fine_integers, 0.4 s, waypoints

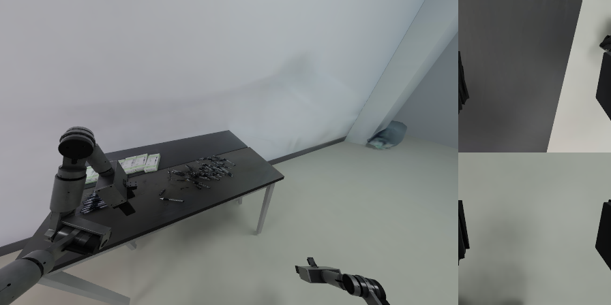R 531 -389 -291, 34 3 -94, 0 -100 -3, 72. L 634 397 138, 0 0 -100, -85 -53 0, 72. Base. Camera 331 1 588, 82 0 -57, 0 -100 -1
53053,-38871,-29108,-30662,151,-5365,7174,63389,39680,13788,-27481,15180,34,7194,0,0,0

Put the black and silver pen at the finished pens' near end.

53039,-38877,-29119,-30676,168,-5345,7174,63383,39690,13788,-27473,15194,39,7200,1949,-32,-366
